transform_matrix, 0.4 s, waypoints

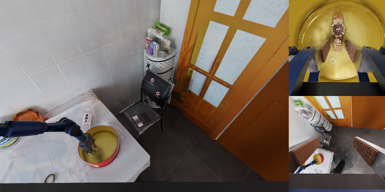R 247 -510 760, 55 0 -84, -54 -76 -36, 75. L 399 376 28, 8 -1 -100, 100 -4 8, 36. Base. Camera 26 1 1013, 66 1 -75, 0 -100 -1
right matrix: 0.636 -0.543 0.548 0.247 -0.651 -0.759 0.004 -0.510 0.414 -0.359 -0.836 0.760; gripper: 0.075
left matrix: 0.039 0.996 0.077 0.399 0.999 -0.038 -0.007 0.376 -0.004 0.078 -0.997 0.028; gripper: 0.036
base: 0.000 0.000 0.000

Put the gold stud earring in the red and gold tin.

right matrix: 0.638 -0.542 0.547 0.246 -0.650 -0.760 0.003 -0.510 0.414 -0.358 -0.837 0.760
left matrix: -0.106 0.992 0.061 0.385 0.994 0.107 -0.004 0.388 -0.010 0.060 -0.998 0.087; gripper: 0.038
base: 0.000 0.000 -0.001
